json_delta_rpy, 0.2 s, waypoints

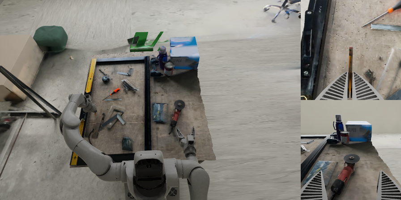R 337 -274 212, 93 -3 -37, -3 -100 0, 119. L 588 489 77, 24 2 -97, 9 -100 0, 6. Camera -116 -16 1417, 51 0 -86, -4 -100 -2

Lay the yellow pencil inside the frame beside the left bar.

{"left": {"position": {"x": 16.9, "y": 0.9, "z": -22.1}, "rotation": {"roll": 0.1, "pitch": 2.4, "yaw": -1.7}, "grip": 0.01}}
